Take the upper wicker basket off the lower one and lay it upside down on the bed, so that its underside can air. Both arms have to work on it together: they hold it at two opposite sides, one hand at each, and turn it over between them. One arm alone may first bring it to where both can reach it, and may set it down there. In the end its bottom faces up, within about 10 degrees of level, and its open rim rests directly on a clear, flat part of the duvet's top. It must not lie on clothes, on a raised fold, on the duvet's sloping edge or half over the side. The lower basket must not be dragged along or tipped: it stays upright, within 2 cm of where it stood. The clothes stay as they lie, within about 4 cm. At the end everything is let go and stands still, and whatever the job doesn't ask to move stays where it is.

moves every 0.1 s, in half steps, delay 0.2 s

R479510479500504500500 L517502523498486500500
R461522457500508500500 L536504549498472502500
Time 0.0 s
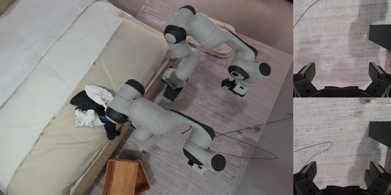C575 R571748226500600503416498554085e472663289 L639747330500600501416499554085e540663393

R428538426498514502500 L563508586496456504500
R413546415498518502500 L573510600496446504500
R403550411496522504500 L579510608496442504500
R403550413496524502500 L573508606496442506500
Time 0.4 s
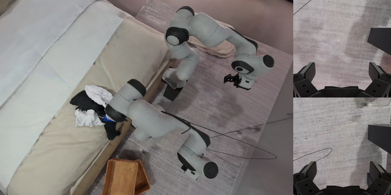C575 R558754213498600503422497562085e473663290 L650749345498600498403499525085e542662390

R404552421496528504500 L569508606496442508500
R398552423498530504500 L569508610498440508500
R394554429498532506500 L561508612498436508500
R394554433496532504500 L555508612498436508500
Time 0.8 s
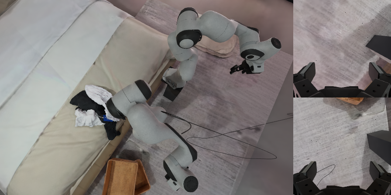C575 R537765197496600501437497577085e478661290 L664751369495600493402494480085e551658384

R390554441496532504500 L544508615496436510500
R386554445496532506500 L536506615496434512500
R382556452496534506500 L519504613498434514500
R383556456496534506500 L509502612498436514500
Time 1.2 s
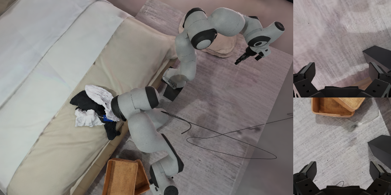C575 R514775185493600501458496591085e485658284 L673753393493599488425487436085e564656382

R379556466496532506500 L493502608498436516500
R379556470496532506500 L483504611498436516500
R379558480496530504500 L467502607501436518500
R376558486498528504500 L459500605501436518500
